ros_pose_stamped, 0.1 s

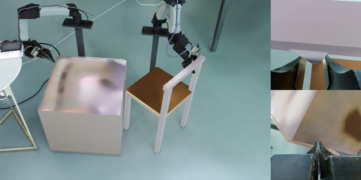R 232 -425 423, 55 79 -26, 51 -56 -65, 0. L 349 553 593, 46 79 -41, 86 -51 -2, 33. Camera 1708 303 1802, -68 -6 -73, -12 99 4
right_pose: {position: {x: 0.2316, y: -0.4251, z: 0.4229}, orientation: {x: -0.788, y: -0.092, z: -0.402, w: 0.457}}
right_gripper: {position: 0.0000}
left_pose: {position: {x: 0.3489, y: 0.5532, z: 0.5927}, orientation: {x: -0.731, y: -0.412, z: -0.468, w: 0.277}}
left_gripper: {position: 0.0325}

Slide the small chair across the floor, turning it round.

right_pose: {position: {x: 0.2315, y: -0.4249, z: 0.4231}, orientation: {x: -0.788, y: -0.092, z: -0.402, w: 0.458}}
left_pose: {position: {x: 0.3287, y: 0.5700, z: 0.6159}, orientation: {x: -0.696, y: -0.439, z: -0.482, w: 0.301}}
left_gripper: {position: 0.0000}
